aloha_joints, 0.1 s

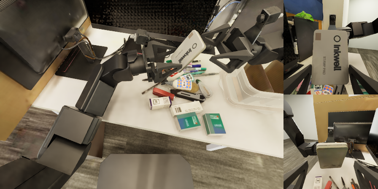R joints -52 52 61 -81 -51 69 -25, 507 -160 227, -7 99 12, 100 7 1, 85. L joints 23 -6 -22 88 45 -56 -26, 502 -73 191, 10 -98 15, -100 -10 2, 68. Torso joints 100. Base. Camera 219 26 461, 50 0 -87, 0 -100 0
[0.397, -0.106, -0.387, 1.544, 0.780, -0.986, -0.452, 0.68, -0.914, 0.915, 1.073, -1.411, -0.893, 1.208, -0.441, 0.85, 0.100, 0.000, 0.000, 0.000]

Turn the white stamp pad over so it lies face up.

[0.376, -0.149, -0.400, 1.619, 0.833, -0.924, -0.572, 0.57, -0.931, 0.915, 1.085, -1.395, -0.865, 1.234, -0.380, 0.42, 0.100, 0.000, 0.000, -0.001]
